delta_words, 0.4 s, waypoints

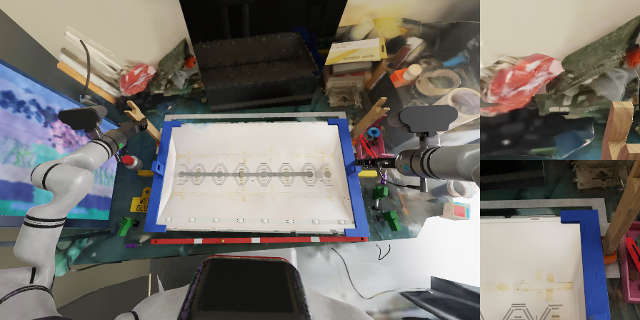R 332 548 187, 1 94 34, 100 0 -2, 53. L -371 564 359, 2 63 78, 100 0 -3, 14. Camera 750, -6 94 35, 100 6 0

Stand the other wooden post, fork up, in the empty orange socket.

R left 1 tipaway 0 open 1 L down 12 tipaway 0 close 14
